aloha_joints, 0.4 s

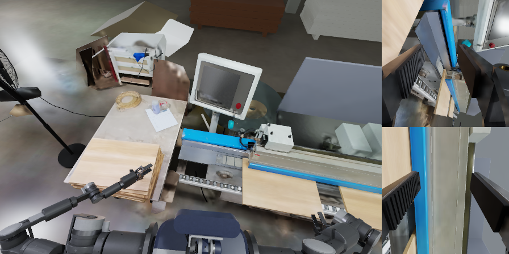R joints -55 35 -70 -86 -71 127 75, 280 -678 170, 99 11 4, -4 0 100, 58. L joints 68 21 -30 -107 130 11 85, 464 321 201, 73 -63 -28, 19 -20 96, 40. Camera -54 42 1288, 63 3 -78, 8 -100 2
[1.187, 0.369, -0.517, -1.868, 2.273, 0.184, 1.481, 0.53, -0.966, 0.616, -1.219, -1.504, -1.233, 2.210, 1.308, 0.78]

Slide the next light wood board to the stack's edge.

[0.991, 0.169, -0.302, -1.849, 2.505, 0.252, 1.078, 0.55, -0.978, 0.621, -1.215, -1.495, -1.231, 2.210, 1.310, 0.80]
